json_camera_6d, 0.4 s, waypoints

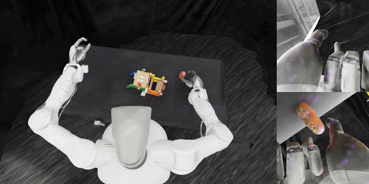R 356 -118 1300, -50 -35 79, -74 64 -19, 59, tips -53 -62 201, -50 -133 202, -24 -78 98, -3 -82 92, 18 -87 80. L -308 -298 1042, 79 -61 3, -56 -71 42, 32, tips -46 73 197, -45 113 197, -25 75 101, -5 78 96, 15 80 86. Camera 1288, -1 -30 -96
{"right": {"position": [0.356, -0.118, 1.300], "rotation": [0.442, 0.682, 0.582, -0.743, 0.643, -0.189], "gripper": 0.059, "thumb": [-0.053, -0.062, 0.201], "index": [-0.050, -0.133, 0.202], "middle": [-0.024, -0.078, 0.098], "ring": [-0.003, -0.082, 0.092], "little": [0.018, -0.087, 0.080]}, "left": {"position": [-0.308, -0.298, 1.042], "rotation": [0.239, 0.351, 0.906, -0.558, -0.714, 0.424], "gripper": 0.032, "thumb": [-0.046, 0.073, 0.197], "index": [-0.045, 0.113, 0.197], "middle": [-0.025, 0.075, 0.101], "ring": [-0.005, 0.078, 0.096], "little": [0.015, 0.080, 0.086]}}

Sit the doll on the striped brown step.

{"right": {"position": [0.359, -0.117, 1.307], "rotation": [0.432, 0.695, 0.574, -0.756, 0.626, -0.189], "gripper": 0.062, "thumb": [-0.053, -0.062, 0.201], "index": [-0.050, -0.133, 0.202], "middle": [-0.024, -0.078, 0.098], "ring": [-0.003, -0.082, 0.092], "little": [0.018, -0.087, 0.080]}, "left": {"position": [-0.308, -0.298, 1.042], "rotation": [0.239, 0.351, 0.905, -0.558, -0.714, 0.424], "gripper": 0.034, "thumb": [-0.046, 0.073, 0.197], "index": [-0.045, 0.112, 0.197], "middle": [-0.025, 0.075, 0.101], "ring": [-0.005, 0.078, 0.096], "little": [0.015, 0.081, 0.086]}}
